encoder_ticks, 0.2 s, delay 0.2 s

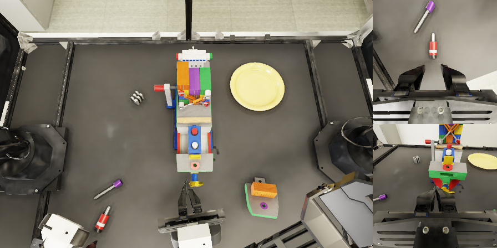R joints 33 52 -22 -63 102 124, -88 12 99, 95 13 -29, 14 -99 0, 0. L joints -58 7 31 18 64 -134, -215 262 61, 31 -13 -94, -39 -92 0, 37. Camera -119 9 684, 32 0 -95, -1 -100 -1
2421,2638,1793,1333,3209,3459,0,1390,2133,2404,2249,2779,527,37

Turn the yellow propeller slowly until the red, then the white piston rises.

2420,2654,1778,1333,3208,3460,0,1390,2133,2404,2249,2779,527,36
